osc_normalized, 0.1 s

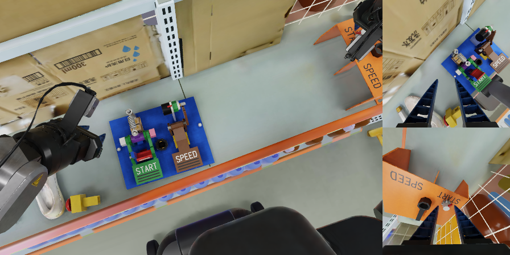R 418 -527 139, 13 -20 -97, 86 51 1, 39. L 395 188 138, 30 -30 -91, -71 -71 0, 40. Camera 205 11 846, 18 -6 -98, -33 -94 0

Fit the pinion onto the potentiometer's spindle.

[0.002, -0.004, -0.009, 0.000, 0.000, 0.000, 0.25, 0.000, 0.000, 0.000, 0.000, 0.000, 0.000, 0.21]
